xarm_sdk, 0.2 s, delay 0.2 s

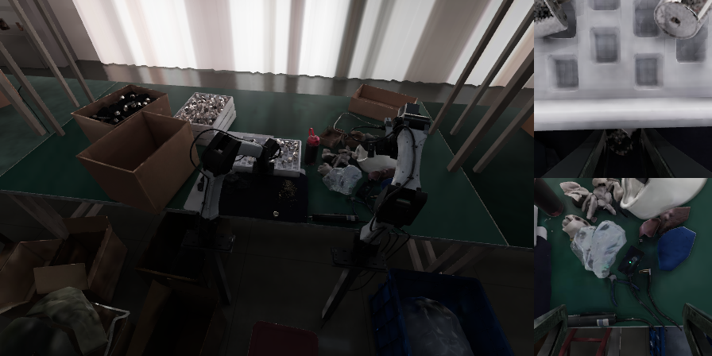R 275 -348 305, 48 0 -88, 0 -100 0, 98. L 388 124 23, 36 1 -93, 1 -100 -1, 29. Camera -490 0 918, 69 9 -72, 13 -99 0
right.set_servo_cartesian([275.2, -348.0, 304.6, 180.0, -28.7, -0.2])
right.set_gripper_position(849)
left.set_servo_cartesian([388.2, 124.2, 23.0, -179.6, -21.2, 0.4])
left.set_gripper_position(253)

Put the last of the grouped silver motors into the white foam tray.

right.set_servo_cartesian([275.3, -347.9, 304.9, 180.0, -28.8, -0.2])
right.set_gripper_position(850)
left.set_servo_cartesian([387.6, 118.5, 98.1, -181.1, -22.4, 0.8])
left.set_gripper_position(0)
